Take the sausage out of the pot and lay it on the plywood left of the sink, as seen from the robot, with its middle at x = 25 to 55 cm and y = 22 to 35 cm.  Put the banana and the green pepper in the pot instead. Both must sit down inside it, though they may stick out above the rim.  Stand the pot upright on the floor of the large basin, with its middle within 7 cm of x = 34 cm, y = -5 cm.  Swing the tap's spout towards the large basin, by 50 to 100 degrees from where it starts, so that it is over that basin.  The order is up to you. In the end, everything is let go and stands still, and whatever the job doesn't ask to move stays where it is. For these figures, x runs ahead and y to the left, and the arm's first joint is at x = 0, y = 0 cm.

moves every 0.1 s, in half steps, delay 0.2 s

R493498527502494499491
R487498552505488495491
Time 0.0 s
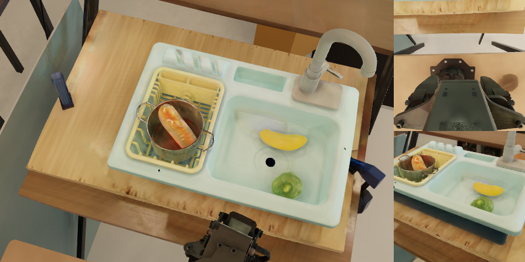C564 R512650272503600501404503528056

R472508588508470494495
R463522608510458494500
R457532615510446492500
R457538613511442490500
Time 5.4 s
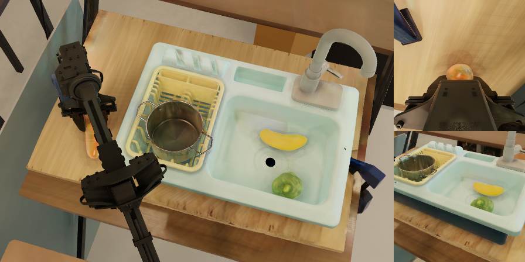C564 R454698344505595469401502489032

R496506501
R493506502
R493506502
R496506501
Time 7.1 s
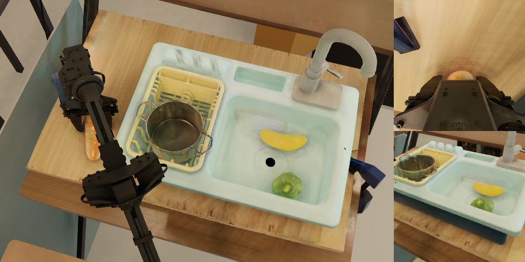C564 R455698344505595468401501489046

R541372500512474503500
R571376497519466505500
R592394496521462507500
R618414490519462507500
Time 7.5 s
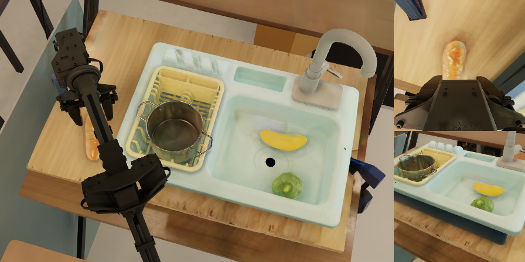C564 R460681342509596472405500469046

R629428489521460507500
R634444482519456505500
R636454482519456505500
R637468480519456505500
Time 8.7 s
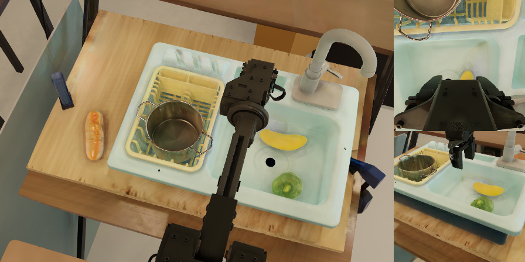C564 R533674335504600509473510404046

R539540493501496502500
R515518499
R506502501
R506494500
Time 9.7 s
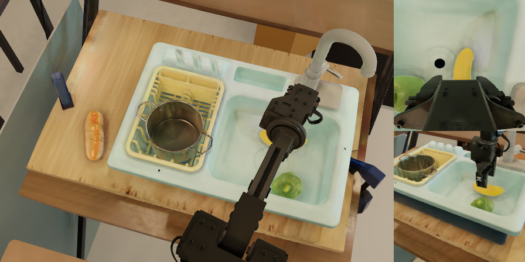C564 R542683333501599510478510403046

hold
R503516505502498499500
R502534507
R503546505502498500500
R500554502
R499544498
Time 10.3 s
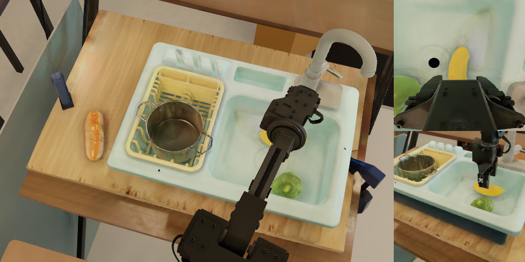C564 R542686335503599515480515403046

R498530500
R498518500498500501460
R498510500498500500460
R499506498498500500468
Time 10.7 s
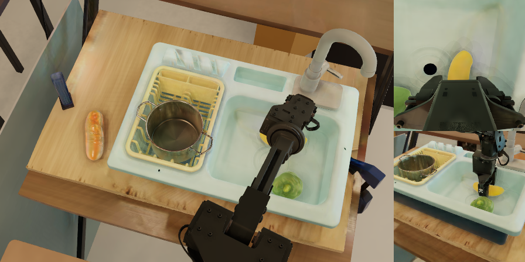C564 R543691336502599514479514403033

R499506498498500501473
R499506498498500501474
R499506498498500500474
R497506497
R498504500
hold
R499504498
R498504500
hold
R480472499503516503490
R462444497509534506490
R451428500517554504490
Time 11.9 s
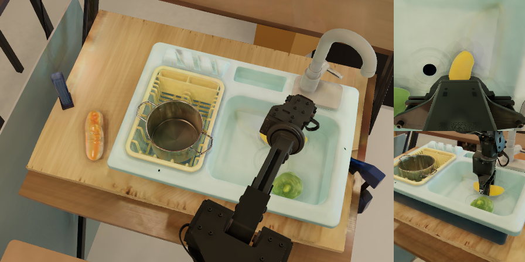C564 R543691335503599514474514405027

R440418510526568502490
R436424509528570505490
R436432509529570507490
R438440507527572507490
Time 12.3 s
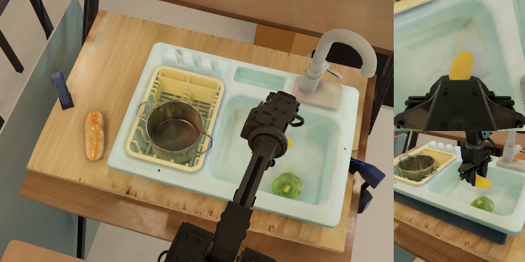C564 R532682334505597523430520431027

R438442507527570507490
R437448503525570506490
R436450501523570506490
R433448506525570508490
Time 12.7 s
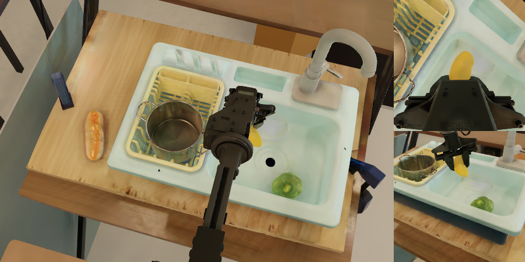C564 R521674334516594531404521484027

R430446509529570507490
R423454510527570507490
R417462510525570506490
R413478509521562507490
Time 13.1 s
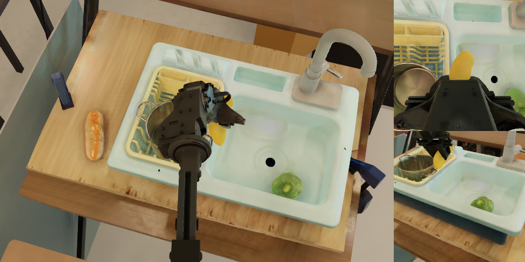C564 R506667335531589533414512549027

R414494507519554507490
R439514505514534503490
R466524504508516502490
R489514503504506501490
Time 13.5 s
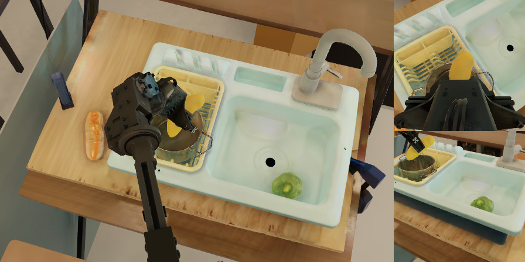C564 R493668336538587530436502577027

R495500503
R498492501
R496492501
R498492501
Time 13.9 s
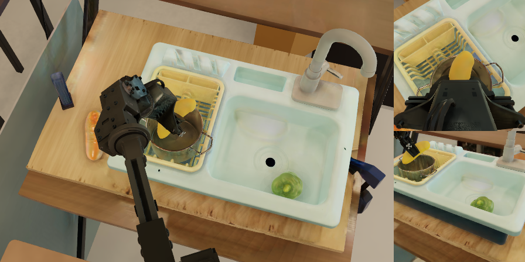C564 R493670336539587529438502578027

R498490501
R498492501
R498494501
R500496500
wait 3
R497518497503500497490
R495538497506500493490
R493550494
R497552495
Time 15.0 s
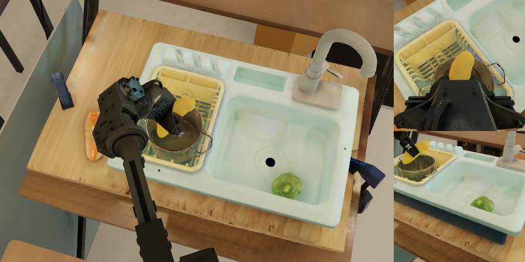C564 R492672337541585533438500579027

R503548497481500518490
R507542498466502537490
R510532500468506539490
R517524506474508531490
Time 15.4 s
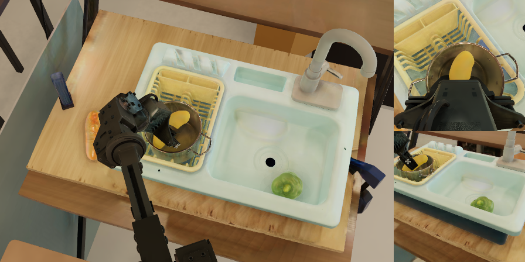C564 R489681335530592524435502576027

R514516501484504517490
R510508502494504507490
R506504501
R506502501
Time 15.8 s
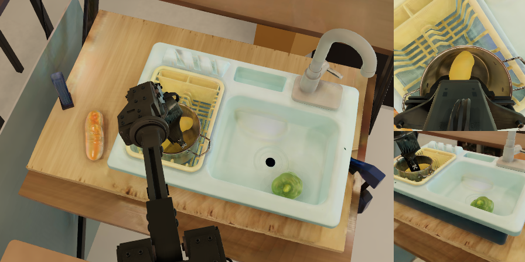C564 R491684335518597513436501577027

R506502501
R506502501
R506500501
hold
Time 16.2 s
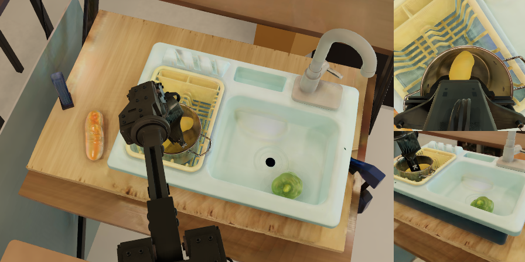C564 R491684335517598513437501578027

hold
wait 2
R500500500500498500514
R500500500500498500511
R499500498500500500509
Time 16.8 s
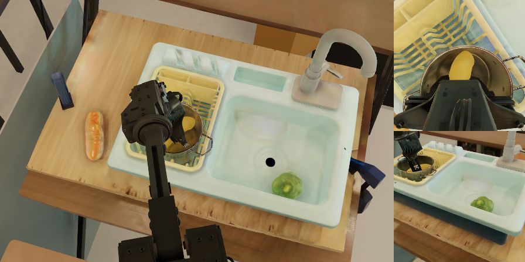C564 R491684336517598513437501578032

hold
hold
hold
R500468500502500500500
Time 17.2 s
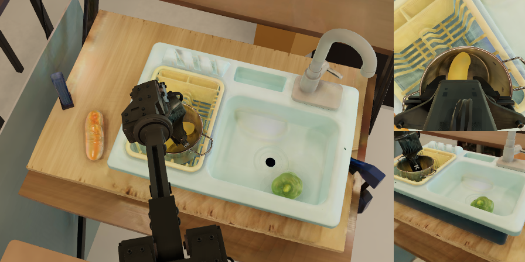C564 R492684336517598513437501578036

R500438500504500501500
R500424502
R502418500506498501500
R532448489496492507520
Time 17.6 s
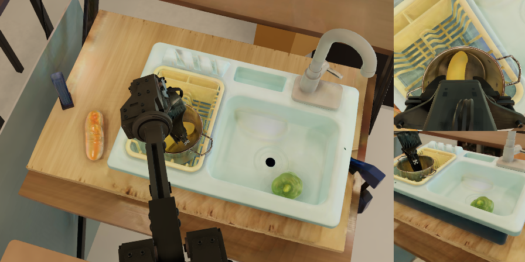C564 R492677335517598511438502578036

R562476476487488511520
R596496470477484517511
R611502468469478523500
R620508464465476526500
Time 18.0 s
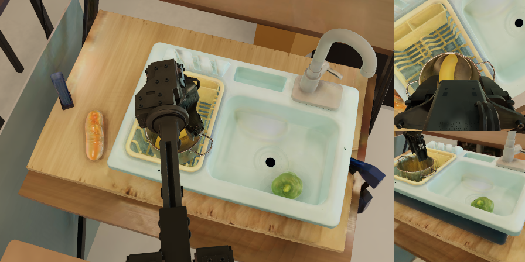C564 R501670331509600503427504569055

R621512462462474528500
R620524458458474527500
R620530456459474525500
R606536456466480520500
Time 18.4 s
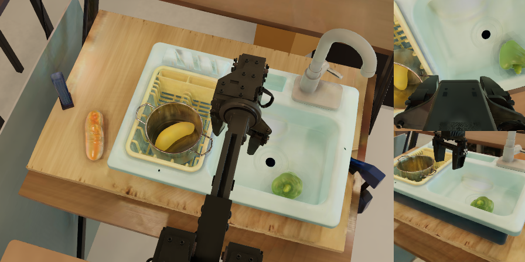C564 R523671323492597477413505549055

R593542457473486516500
R558540465483490510500
R529540474489494503500
R510524486494496500500
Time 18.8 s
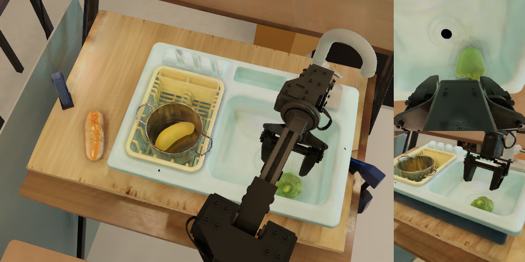C564 R540677315484589458407500536055

R503510495
R504504499
R503504497
R503504497
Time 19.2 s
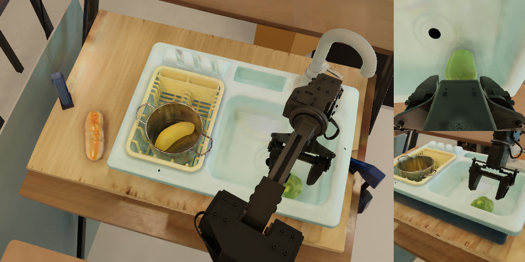C564 R541679314484588456406501535055

R504504499
R502504499
hold
hold
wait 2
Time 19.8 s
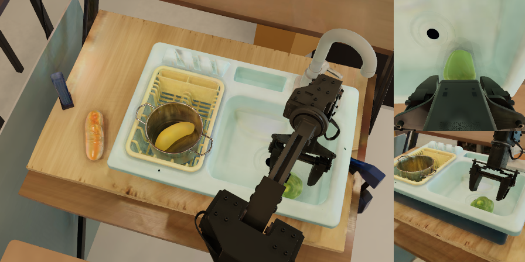C564 R541679314485588456406501535055

R495518488502502499500
R491534479503504497500
R491532477
R492522484
R496506491502502499460
R500496498502502499460
